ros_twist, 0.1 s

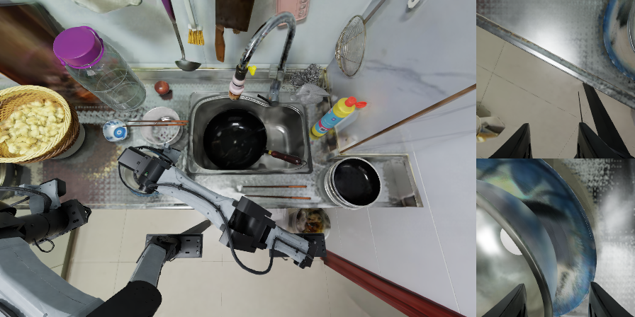R 249 269 69, 9 35 -93, -24 -90 -36, 42. L 123 435 193, 13 21 -97, 47 -87 -12, 32. Camera 151 0 704, 25 -1 -97, 0 -100 1

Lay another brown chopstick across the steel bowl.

right_twist: {linear: {x: -0.026, y: -0.146, z: 0.130}, angular: {x: 0.15, y: -0.17, z: 0.03}}
right_gripper: {position: 0.042}
left_twist: {linear: {x: -0.005, y: -0.063, z: -0.019}, angular: {x: -0.07, y: 0.07, z: -0.14}}
left_gripper: {position: 0.034}
